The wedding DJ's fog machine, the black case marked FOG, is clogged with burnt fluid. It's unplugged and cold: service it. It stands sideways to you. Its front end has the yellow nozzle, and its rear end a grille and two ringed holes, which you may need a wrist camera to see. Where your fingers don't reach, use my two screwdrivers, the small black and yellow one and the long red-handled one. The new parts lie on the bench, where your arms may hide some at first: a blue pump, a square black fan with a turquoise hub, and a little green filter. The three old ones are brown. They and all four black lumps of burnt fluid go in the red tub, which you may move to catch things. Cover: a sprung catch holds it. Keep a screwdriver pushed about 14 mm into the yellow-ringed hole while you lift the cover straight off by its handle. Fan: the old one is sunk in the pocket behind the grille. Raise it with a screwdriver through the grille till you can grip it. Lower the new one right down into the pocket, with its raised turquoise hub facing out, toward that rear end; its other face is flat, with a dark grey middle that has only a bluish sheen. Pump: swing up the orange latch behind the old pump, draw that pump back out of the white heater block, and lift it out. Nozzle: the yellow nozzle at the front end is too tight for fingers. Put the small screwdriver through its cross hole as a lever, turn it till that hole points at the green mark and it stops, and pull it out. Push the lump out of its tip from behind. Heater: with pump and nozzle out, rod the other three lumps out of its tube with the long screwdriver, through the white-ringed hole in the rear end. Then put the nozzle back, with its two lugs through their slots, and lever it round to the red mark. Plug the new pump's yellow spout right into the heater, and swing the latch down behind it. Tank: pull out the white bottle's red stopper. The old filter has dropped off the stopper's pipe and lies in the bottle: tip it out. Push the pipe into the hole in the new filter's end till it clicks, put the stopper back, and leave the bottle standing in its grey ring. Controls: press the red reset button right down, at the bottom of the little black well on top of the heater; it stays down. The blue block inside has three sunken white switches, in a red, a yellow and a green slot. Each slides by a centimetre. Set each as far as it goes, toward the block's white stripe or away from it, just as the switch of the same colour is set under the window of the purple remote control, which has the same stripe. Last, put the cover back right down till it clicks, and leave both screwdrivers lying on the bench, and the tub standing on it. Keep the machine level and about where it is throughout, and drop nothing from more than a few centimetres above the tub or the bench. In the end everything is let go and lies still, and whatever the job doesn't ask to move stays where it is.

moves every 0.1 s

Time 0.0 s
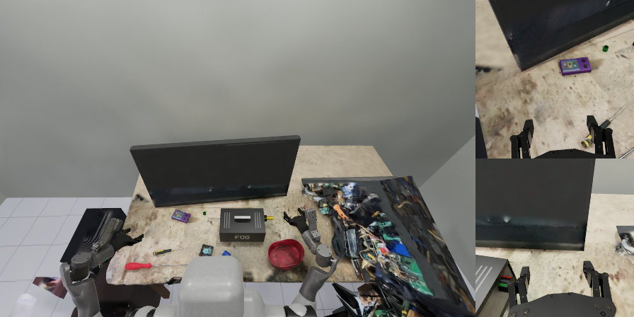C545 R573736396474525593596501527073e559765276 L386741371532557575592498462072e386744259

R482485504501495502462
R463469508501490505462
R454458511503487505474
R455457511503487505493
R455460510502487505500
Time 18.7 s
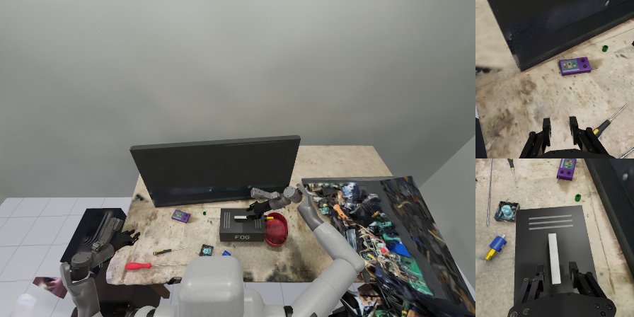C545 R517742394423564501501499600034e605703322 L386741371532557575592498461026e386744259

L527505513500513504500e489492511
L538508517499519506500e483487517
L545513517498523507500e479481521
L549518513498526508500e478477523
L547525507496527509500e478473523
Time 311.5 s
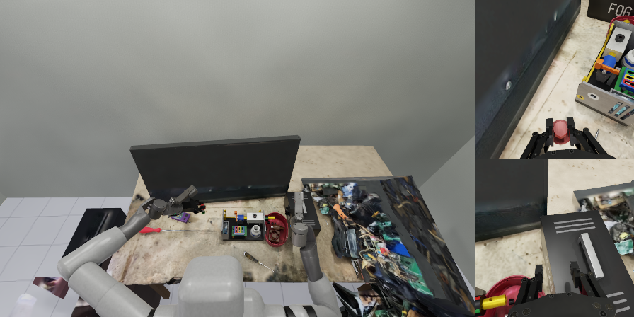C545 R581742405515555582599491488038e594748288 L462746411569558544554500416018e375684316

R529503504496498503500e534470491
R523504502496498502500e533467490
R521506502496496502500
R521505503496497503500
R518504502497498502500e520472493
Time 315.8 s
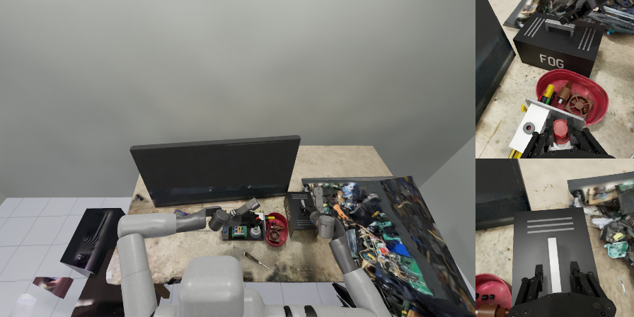C545 R597746408501564577600500499038e618714281 L534741388574558534542500409018e412678344

R499504503e502492501 L499516499
R500508504 L500515500
R500509506 L500514500
R499509507 L499514500
R499508507 L499514500
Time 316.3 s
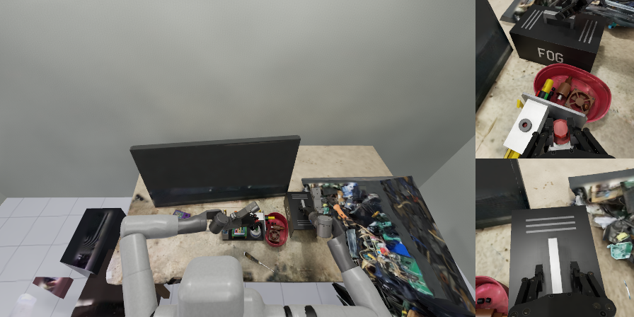C545 R597750410502565576600499499038e618714282 L534747388574558534541500409018e412681345

R499507507 L499514500
R500503504 L500510500
R500503504 L499510501
R500503505 L500510501
R500504505 L499510500
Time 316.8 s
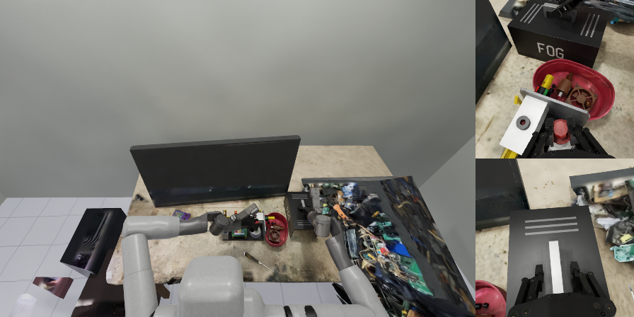C545 R597753412501565576600499499038e617717284 L534751388574558534542500409018e413683346

R500501503500500501463 L500509500
R500500501500500501463 L499509500
R500499500501500500476 L499510500
R500499500501500500488 L499508500
R499499500500500500488 L500507500
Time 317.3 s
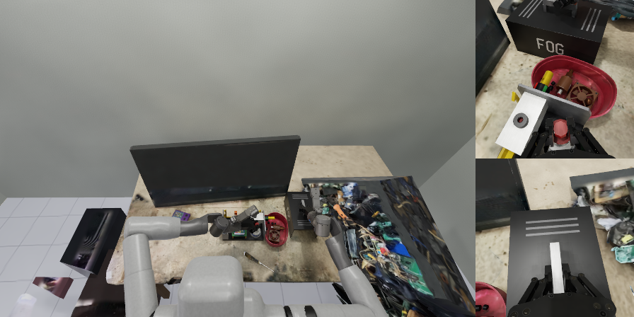C545 R597753413501564577600500499014e616717284 L534755388574558534542500409018e414685346

R499499500500500500488 L500507500
L499507500
L499507500
L500506501
L500506500
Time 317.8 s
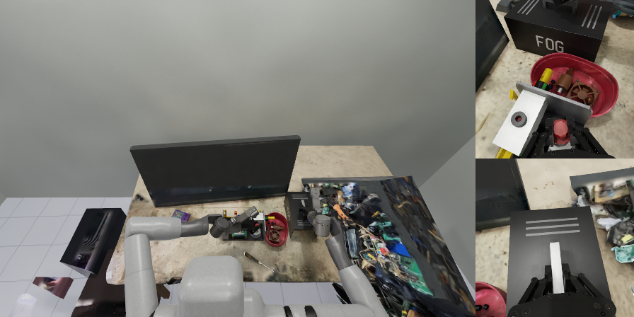C545 R597753413501564577600500499014e616717285 L534757388574558534542500409018e414686347

L499506500
L499507500
L499506500
L500505500
L500505500
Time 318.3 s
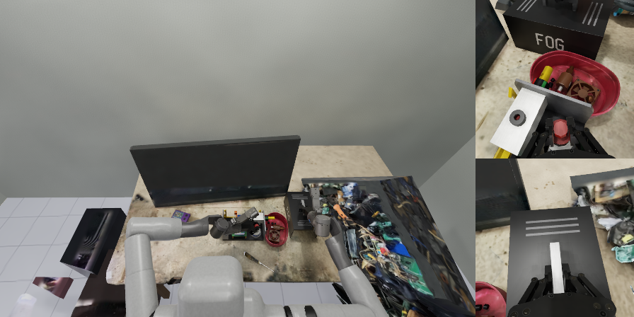C545 R597753413501564577600500499014e616717285 L534759388574558534542500409018e414687347

L500506500
L499507500
L499506500
L499504500
L500502500
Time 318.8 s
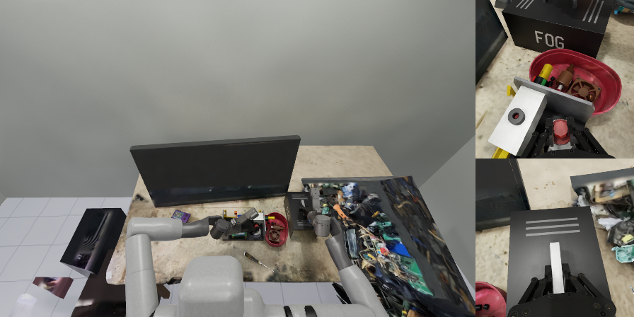C545 R597753413501564577600500499014e616717285 L534761388574558534542500409018e414688347

L500502500
L500502500
L499502500
L499502500
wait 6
L499503499
L499505499
L499505499
L499504499
L498504499
L498504499
L498504499
L498504499
L498504499
L498504499
L498504499
L498504499
L498504499
L498504499
L498504499
L498504499
L498504499
L498504499
L499502499499500501514
L499500499499500501513
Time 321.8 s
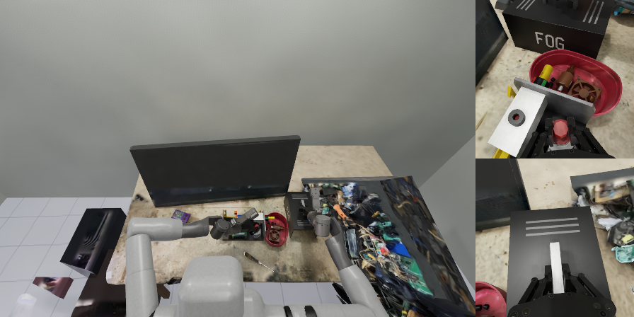C545 R597753413501564577600500499014e616717285 L535761388575557534542500409019e415688347

L499500499499500501510
L501496500
L501492500
L500487499
L500483499
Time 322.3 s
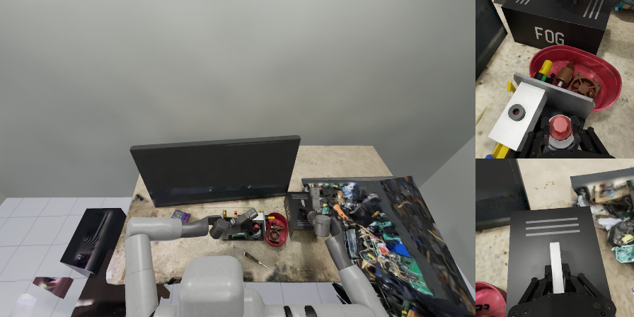C545 R597753413501564577600500499014e616717285 L533761388573559533542499409029e414687347

L501481500
L501482500
L500482499
L500481499
L500481499
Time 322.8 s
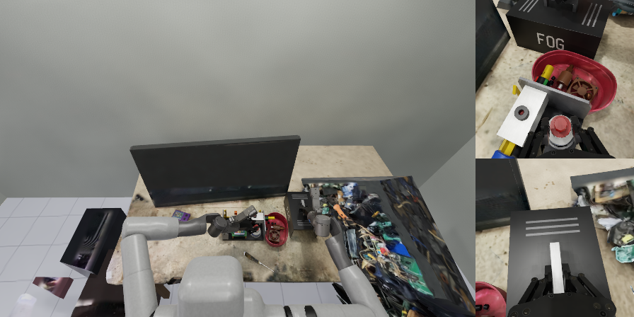C545 R597753413501564577600500499014e616717285 L532755387573559533542499409029e412684345

L500481499
L500482498
L500481498
L500481498
L499481499
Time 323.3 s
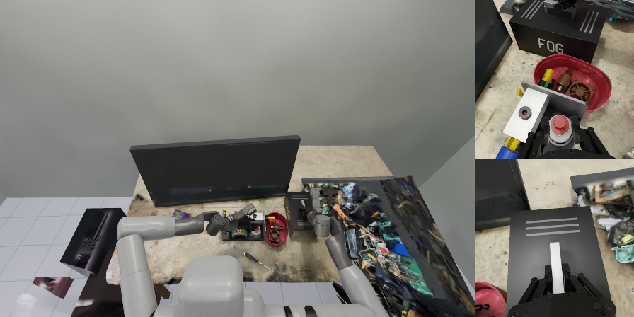C545 R597753413501564577600500499014e616717285 L530749386573559533542499409029e409681344

L499481499
L501486499
L503490499
L503494499
L503494500
L503493500
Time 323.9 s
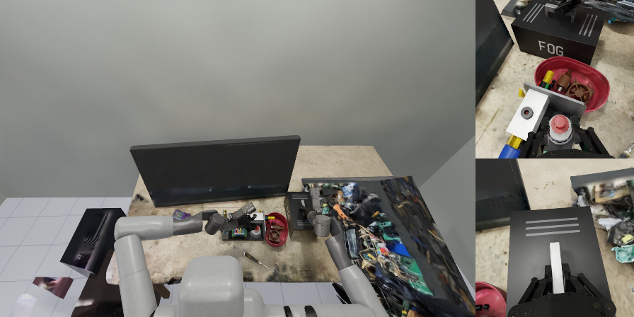C545 R597753413501564577600500499014e616717285 L530747386573559533542499409029e408680343

L503493500
L502495500
L501498500
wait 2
L498498502e498500499
L490496507501500498500e490501496
